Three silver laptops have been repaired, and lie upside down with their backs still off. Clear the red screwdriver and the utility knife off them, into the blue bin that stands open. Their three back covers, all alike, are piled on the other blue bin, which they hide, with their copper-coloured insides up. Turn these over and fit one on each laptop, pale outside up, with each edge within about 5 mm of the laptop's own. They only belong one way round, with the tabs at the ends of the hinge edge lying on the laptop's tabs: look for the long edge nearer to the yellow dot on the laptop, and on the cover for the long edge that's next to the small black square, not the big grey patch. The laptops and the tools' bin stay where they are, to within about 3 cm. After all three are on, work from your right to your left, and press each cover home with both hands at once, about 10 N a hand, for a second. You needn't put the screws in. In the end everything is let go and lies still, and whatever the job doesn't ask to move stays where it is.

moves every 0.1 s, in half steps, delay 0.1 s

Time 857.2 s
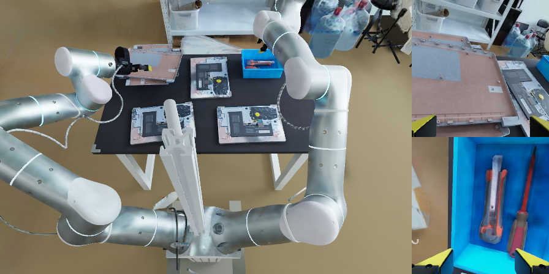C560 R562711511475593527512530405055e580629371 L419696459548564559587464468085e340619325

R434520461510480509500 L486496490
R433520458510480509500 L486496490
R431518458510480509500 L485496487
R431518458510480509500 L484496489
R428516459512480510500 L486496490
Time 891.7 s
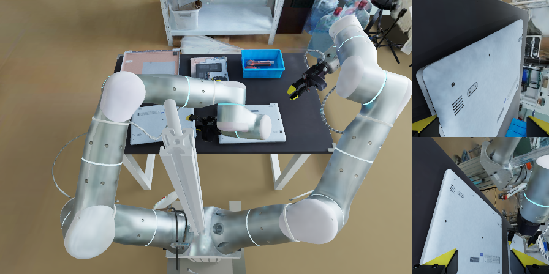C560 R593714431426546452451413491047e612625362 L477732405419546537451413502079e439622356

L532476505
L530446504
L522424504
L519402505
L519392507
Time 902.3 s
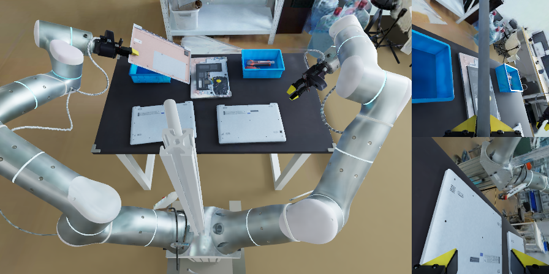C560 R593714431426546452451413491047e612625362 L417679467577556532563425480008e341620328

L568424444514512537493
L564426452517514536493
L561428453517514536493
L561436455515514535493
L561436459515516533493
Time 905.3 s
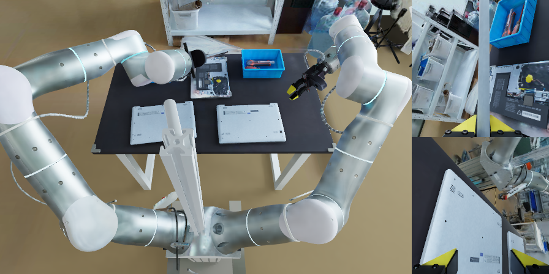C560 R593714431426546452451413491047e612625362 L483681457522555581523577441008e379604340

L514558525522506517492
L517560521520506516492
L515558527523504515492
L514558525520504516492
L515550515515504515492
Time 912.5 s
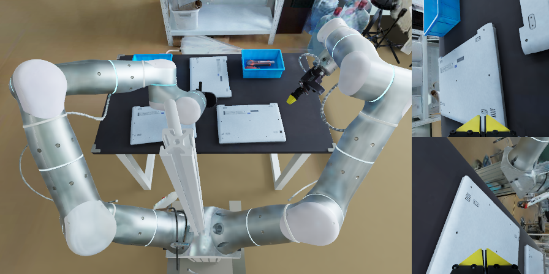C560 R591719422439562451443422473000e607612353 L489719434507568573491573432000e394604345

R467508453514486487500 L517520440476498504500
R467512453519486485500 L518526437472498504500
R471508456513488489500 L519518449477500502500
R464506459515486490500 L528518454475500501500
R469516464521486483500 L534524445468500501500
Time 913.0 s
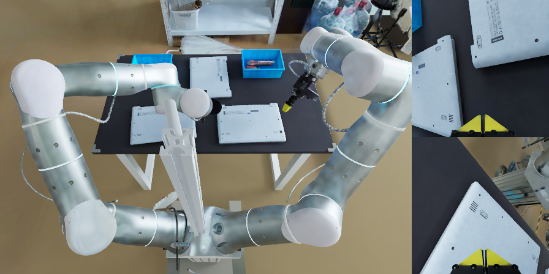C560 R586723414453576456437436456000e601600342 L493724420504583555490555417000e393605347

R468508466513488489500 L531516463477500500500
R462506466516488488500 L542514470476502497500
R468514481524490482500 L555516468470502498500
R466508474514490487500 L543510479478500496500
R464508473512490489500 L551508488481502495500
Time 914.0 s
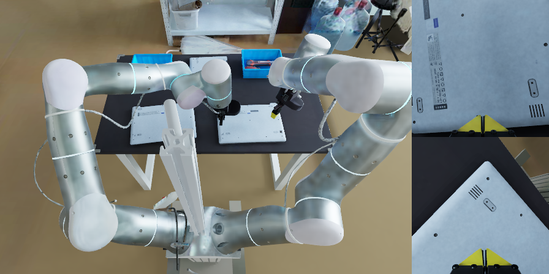C560 R572729409479596481434472431000e583587325 L517730408512598514488515402000e400619360

R480508484509494490500 L550504508488500492500
R487520486504496493500 L532516505491500495500
R493530494505498495500 L526526503493500496500
R492534491504498495500 L522532504495500496500
R495532488501498496500 L518528501495500496500
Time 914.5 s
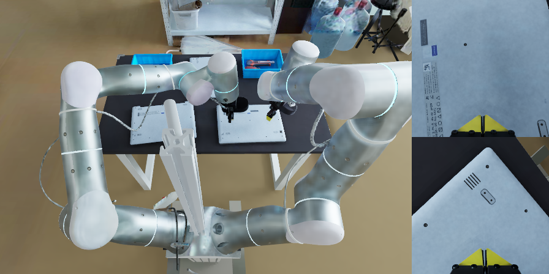C560 R568733408485598488434481427000e575586323 L526734410517598506488508401000e405627366

R496526493501498496500 L516520502
R497522495 L513516504496500499500
R497518495502500499500 L512512503
R499514496 L510510503497500497500
R498512493 L508508500
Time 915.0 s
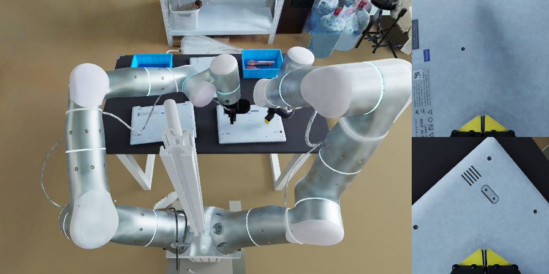C560 R567737407487599490435484426000e572587326 L529737410518598503488505401000e407630368

R499510498 L504506501
R501508498 L502506501
R501508498 L502504501
R501508498 L502504501
R501508498 L502504501
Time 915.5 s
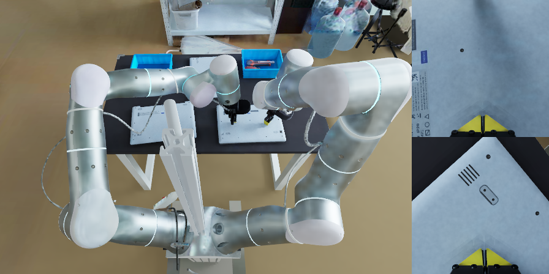C560 R567739407487599490435484426000e571588327 L529738410519598502488504401000e407632369

R501508498 L499506502
R501506498 L499504502
L499504502
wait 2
L499504502
R501502498 L498506499
R501504498 L496506499
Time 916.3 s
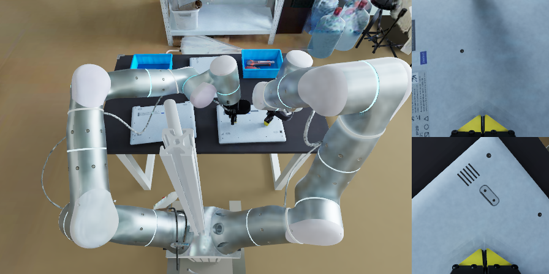C560 R567740407487599490435484426000e571588327 L529739410519598502488505401000e407632369

R501504498 L496508499
R501504498 L496508499
R501504496 L496508499
R501504496 L495508496
R501504496 L495508496
R501504496 L495508496
R501504496 L495508496
R501504496 L495508496
R501504496 L495508496
R501504496 L495508496
R501504496 L495508496
R501504496 L495508496
R501504496 L495508496
R501504496 L495508496
R501504496 L495508496
R501504496 L495508496
R501504496 L495508496
R501504496 L495508496
R501504496 L495508496
R501502498 L495508496
R501500498 L495508496
L495508496
L495508496
L495508496
L495508496
L495508496
L495508496
L495508496
L495508496
L495508496
L495508496
L495508496
L495508496
L495508496
L495508496
L495508496
L495508496
L495508496
L495508496
R500500500 L495508496
L495508496
L495508496
L495508496
L495508496
L495508496
L495508496
L495508496
L495508496
L495508496
L495508496
L495508496
L495508496
L495508496
L495508496
L495508496
L495508496
L495508496
L495508496
L495508496
R492458512501498498500 L487464511499496504500
R484416527502498499500 L479422523497492503500
R466424561511498499500 L475428553501486498500
R457458577513496499500 L469456572501480496500
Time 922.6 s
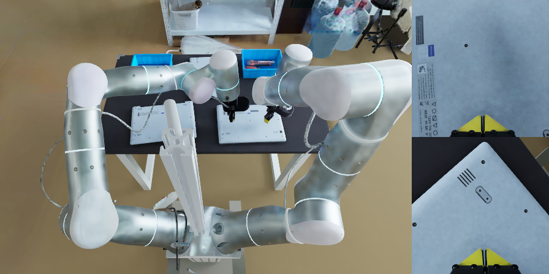C560 R565730411488599491435485425000e570587324 L526730414518598502493503400000e405629367

R458488569507496498500 L458490569498478499500
R470498548 L465500550498484499500
R469500550504498499500 L467498551498484499500
R465500559507498498500 L465498557498482499500
R458500569507496498500 L459498570498480499500
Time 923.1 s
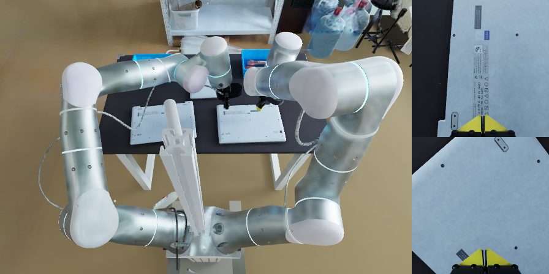C560 R556729425489599496436490423000e566590329 L518729427518598503508502400000e402629367

R467500551504498499500 L466500553498484499500
R469500551504498499500 L469500551498484499500
R465502559507498498500 L466502555496482499500
R458500567507498498500 L460500568496478499500
R467500549 L466502553498484501500
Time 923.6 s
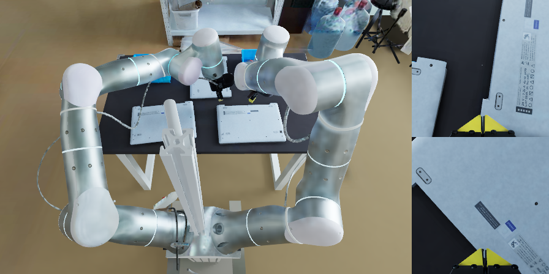C560 R547729438490600501438494422000e560595336 L510729441518598503523499403000e400631368

R469500551504498499500 L469500551498484499500
R465500559507498498500 L468500553496482499500
R456500567507496498500 L458502567496480499500
R467500551505496497500 L466502553498484499500
R469500551506498500500 L469500551498484499500
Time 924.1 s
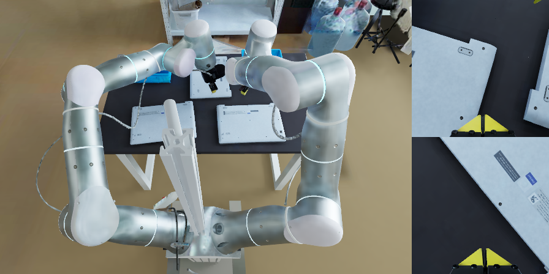C560 R539729451492600505440499420000e555601342 L502730454518598504537497407000e400635370

R465502559506498500500 L468500555498482499500
R458502569507498498500 L460500568498478499500
R467500551 L467502551498484499500
R467500551505496497500 L469502550498486499500
R465500559507496498500 L468502555496482499500
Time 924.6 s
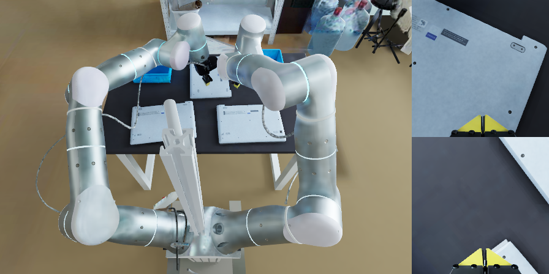C560 R531730463493599509441503419000e550608349 L494730466518598504549495413000e401639372

R458500569507498498500 L460500568496478499500
R467500549 L466500553498484499500
R469500551506498500500 L469500551500484500500
R464500561506496500500 L468500555498482499500
R461500566507496498500 L464502562498480499500
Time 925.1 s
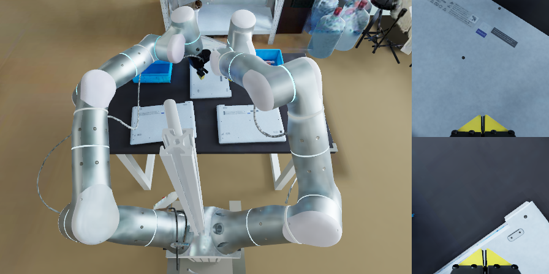C560 R523730476493599513443507418000e546616355 L487730479517598504562493422000e405644374

R467500551507498498500 L468500553498484499500
R475514537 L479514538498490499500
R482526526 L488526528500492500500
R488530521 L488532520498494499500
R491526518502500499500 L490530514498494499500
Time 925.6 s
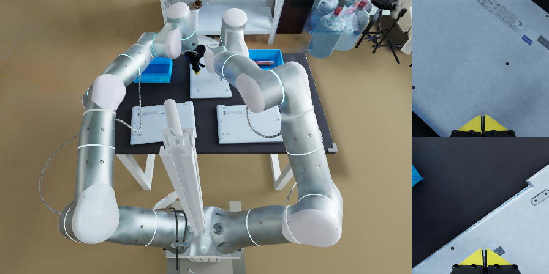C560 R518734485494599516444510418000e543624360 L481734488517598505569492428000e409651376

R491518516 L490520514
R492514512 L493514510
R495510511 L495510509500498500500
R497508510 L496510507
R498504508 L498506506
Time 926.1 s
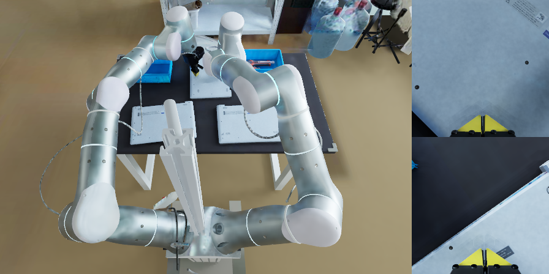C560 R516738488494598517444511418000e542628362 L479738491517598505571492430000e410655377

R499504504 L499506502
R499504504 L500504500
R499504502 L500506500
R499504502 L500506500
R499504502 L501506498
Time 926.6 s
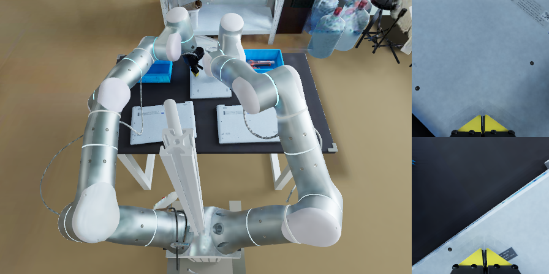C560 R516739488494598517444511418000e541629363 L479738491517598505571492430000e410656378

R499504502 L499506498
L499506498
L499506498
L499506498
L499506498
L499506498
L499506498
L499506498
L499506498
R501502498 L499508498
R501506498 L499510498
R501508496 L499512496
R501510496 L499514496
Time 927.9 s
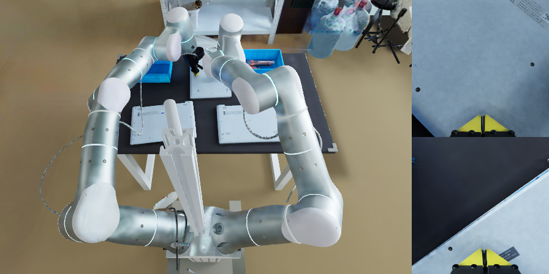C560 R516740489494598518444512418000e541629363 L479738492517598506571492430000e410655378

R502508494 L497512495
R502508494 L498512493
R502508494 L498512493
R502508494 L498512493
R502508494 L498512493
R502508494 L498512493
R502508494 L498512493
R502508494 L498512493
R502508494 L498512493
R502508494 L498512493
R502508494 L498512493
R502508494 L498512493
R502508494 L498512493
R502508494 L498512493
R502508494 L498512493
R502508494 L498512493
R502508494 L498512493
R502508494 L498512493
R494466484496498499500 L492474485496498501500
R487426473496496499500 L485434479
R467428462498492501500 L472434467498500501500
R451448453499490502500 L463450461499502502500
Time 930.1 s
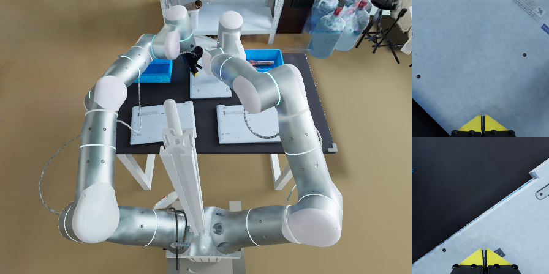C560 R514732484494599515446510417000e541625360 L477731488516599504571491431000e406650376

R448480435494490500500 L453482445496502505500
R466494453496494501500 L470498460
R466492457498494501500 L470500460495502503500
R463492448496492501500 L463498454
R450492434494490500500 L451498445495500503500
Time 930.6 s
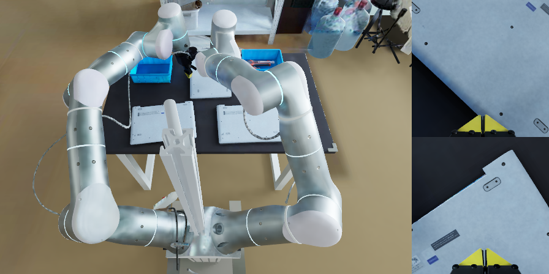C560 R505731472493599511451506413000e540618354 L469730477514599501571491430000e396639372

R463490456496492501500 L461498462
R464492457496492501500 L465500463497500503500
R463494448496492501500 L464500452497500503500
R450494434494490500500 L454500441495502505500
R461492456496492501500 L465498463
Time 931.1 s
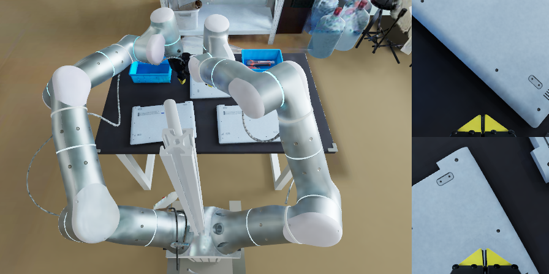C560 R496731460493600506456502410000e538614349 L460730466511599498571491430000e387632366

R463492456498492501500 L465498463
R463494448496492501500 L461500454497500503500
R452494434494490500500 L450502442495500505500
R463490456496492501500 L467498464
R463492456498492501500 L467498462498500501500
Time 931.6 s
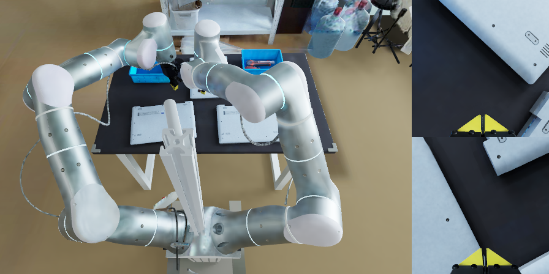C560 R487731448493600501462498407000e536611344 L451730457509600495571491430000e379626360

R461494447496492501500 L462498452497500503500
R450494434494490500500 L452500443495500505500
R463492456498494501500 L467500464
R464492457498494501500 L467500462
R463494448496492501500 L462500452497502503500
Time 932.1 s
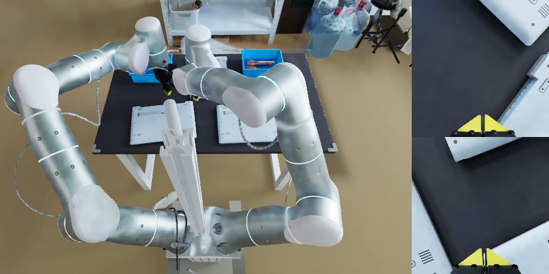C560 R480731438492600498467495406000e534608339 L444730447507600493570491430000e373621354

R452494434494490500500 L452500441495500505500
R463492454496492501500 L467498464
R463492454496492501500 L467498462497500503500
R461496447496492501500 L462500452
R452494436496490501500 L454500443495502503500
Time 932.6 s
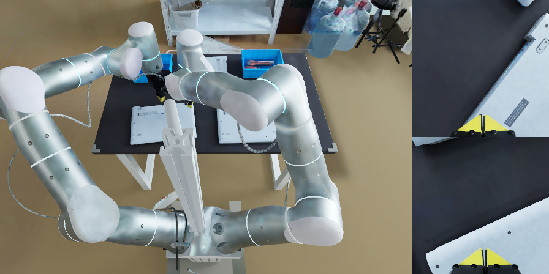C560 R471731426492599492473491404000e533607336 L435730436504599490570491429000e367617348

R465494455496494499500 L467498462
R465496455496494499500 L467498464497500503500
R459498447496492501500 L464500452497500503500
R453496439496490501500 L457500446495500503500
R466496453496492501500 L469498462
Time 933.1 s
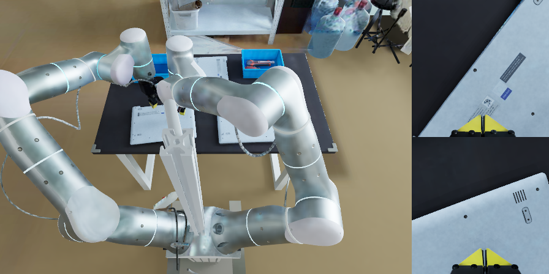C560 R462731413493599488479487403000e530606333 L426731425501599487570490429000e362613341

R476510468 L478514475
R483522479498496499500 L485526481499500502500
R488528478 L485532479
R489526480 L490526485
R492520485 L493520488
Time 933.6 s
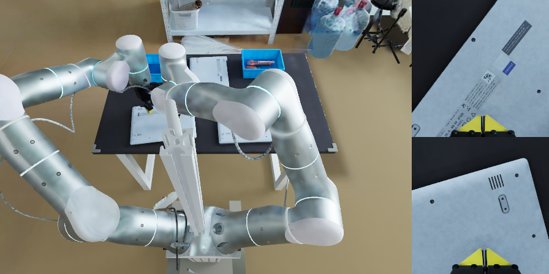C560 R458735408493599486481485403000e528607331 L423735421500599487570490429000e359613338

R493516488498498499500 L494516490498500501500
R493510490 L494512490
R494508492 L496510493
R495506496 L497508495
R498506499 L499508498
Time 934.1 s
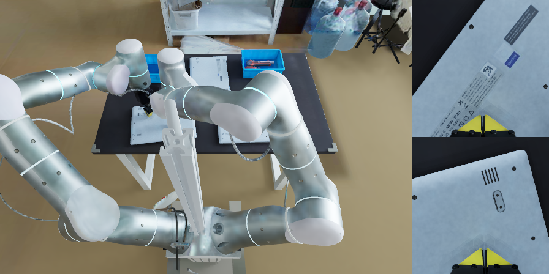C560 R457738406494599486482485403000e526608332 L421738420500599486570490429000e359613339

R498506499 L501506498
R498504499 L501506498
R498504499 L501504498
R498504499 L499504498
hold
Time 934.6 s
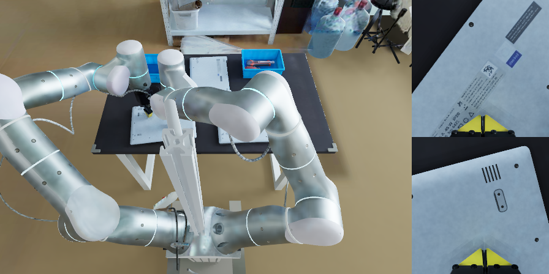C560 R456740406494599486482485403000e526609332 L422739420500599486570490429000e359614339

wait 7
R501502498
L499504498
R501504498 L499504498
R501506496 L499506498
R503504497 L499506498
R503504497 L499504498
R503504497 L499504496
R503504497 L499504496
R503504497 L499504496
R503504497 L499504496
R503504497 L499504496
R503504497 L499504496
R503504497 L499504496
R503504497 L499504496
R503504497 L499504496
R503504497 L499504496
R503504497 L499504496
R503504497 L499504496
R503504497 L499504496
R503504497 L499504496
R503504497 L499504496
R503504497 L499504496
R503506497 L499504496
R504508495 L499504496
R504506495 L499504496
R504506495 L499504496
R504506495 L499504496
R504506495 L499504496
R504506495 L499504496
R504506495 L499504496
R504506495 L499504496
R504506495 L499504496
R504506495 L499504496
R504506495 L499504496
R504506495 L499504496
R504506495 L499504496
R504506495 L499504496
R504506495 L499504496
R504506495 L499504496
R504506495 L499504496
R504506495 L499504496
R504506495 L499504496
R522464496498498499540 L497476495498500501540
R541422495498498499540 L497448497498500501540
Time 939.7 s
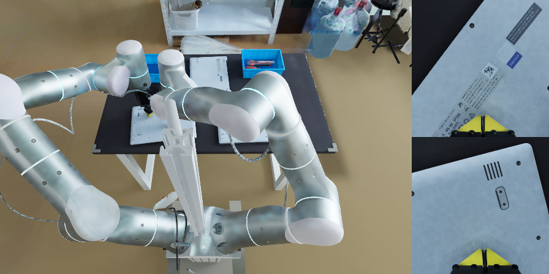C560 R458739405494599485483484403010e528606331 L421739419499599484570490430010e359613338

R567402505501500502540 L496424505502500499540
R585402509503500503540 L499412512505500497540
R603418502500502500540 L496414507502500499540
R608422500500502500527 L493416509502500499525
R606420501501502502511 L493416509504500499508
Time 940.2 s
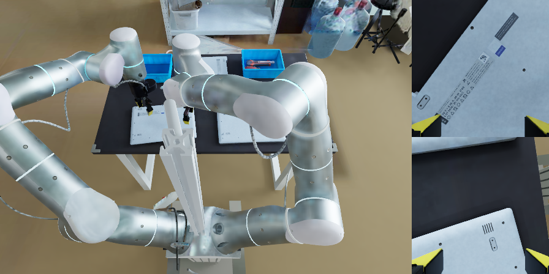C560 R478720406495599484483484403082e544595325 L419722418499599484570489430083e358608331

R604418500 L493416509
R604420500 L494416507
R604420500 L494414507
R604420500 L494414507
R604420500 L495414509
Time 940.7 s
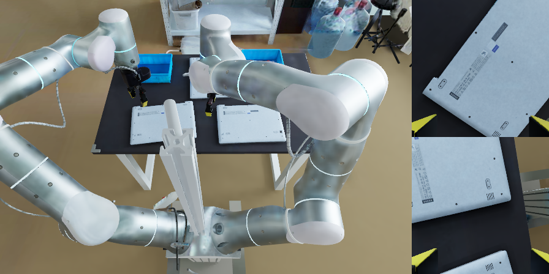C560 R504703406495599485483484403083e562586317 L416704418499599484570489430084e357604325

R563448499 L498444508
R521476500 L502474507
R502496494 L502494501
R499498496 L502496499
R499496498 L502496499
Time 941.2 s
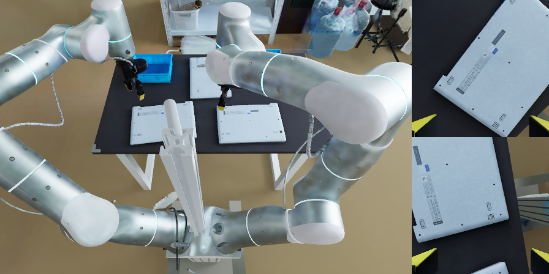C560 R512697406494599485482484403084e572583314 L416697420499599486570490430084e357603322

R499496498 L502496499
R499496498 L502496499
R499496498 L502498499
R499496498
R499496498
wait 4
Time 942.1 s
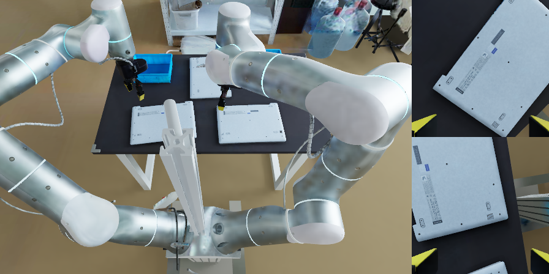C560 R512697406494599485482484403084e572583313 L416697419499599485570490430084e357603322

hold
hold
hold
hold
hold
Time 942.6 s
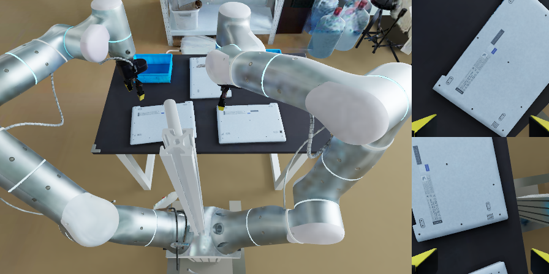C560 R512697406494599485482484403084e572583313 L416697419499599485570490430084e357603322

hold
hold
hold
hold
hold
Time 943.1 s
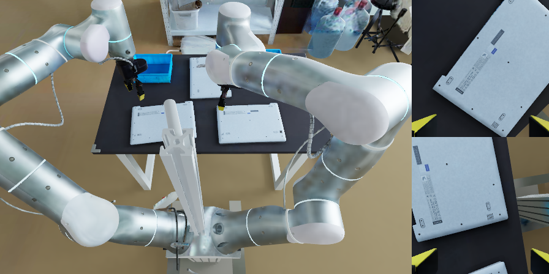C560 R512697406494599485482484403084e572583313 L416697419499599486570490430084e357603322

done
